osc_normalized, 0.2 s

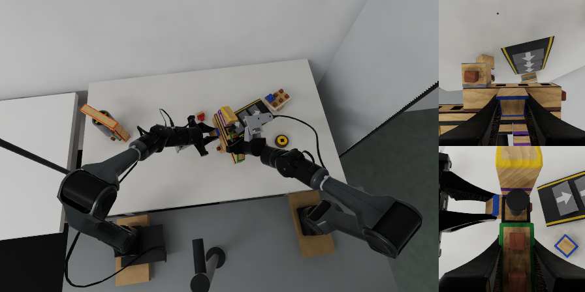R 265 -72 143, 49 48 -73, 29 -88 -38, 31. L 312 -1 125, 28 -74 -62, 96 26 12, 31. Camera -46 -5 908, 37 -2 -93, -9 -100 -2

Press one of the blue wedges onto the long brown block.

[0.001, -0.005, -0.009, 0.001, -0.002, -0.001, 1.00, 0.007, 0.010, 0.000, -0.067, -0.007, 0.047, 1.00]
